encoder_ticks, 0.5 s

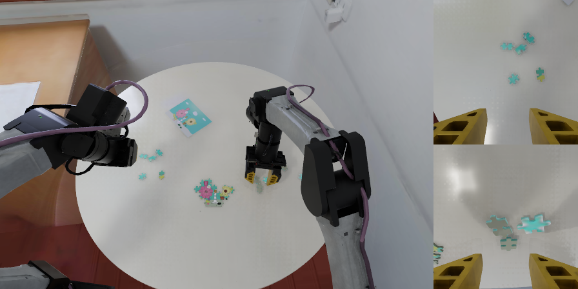R joints 24 140 119 -90 -10 23, 342 -124 31, -39 2 -92, -1 -100 -2, 38. L joints -22 77 66 -54 -12 -22, 301 223 167, 46 3 -89, 5 -100 -1, 33. Camera -14 -44 704, 56 7 -82, 12 -99 0
2324,3644,3405,1026,1930,2307,38,1798,2927,2796,1437,1917,1795,33

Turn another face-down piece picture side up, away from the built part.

2324,3689,3397,1031,1931,2306,38,1798,2927,2796,1437,1917,1795,33
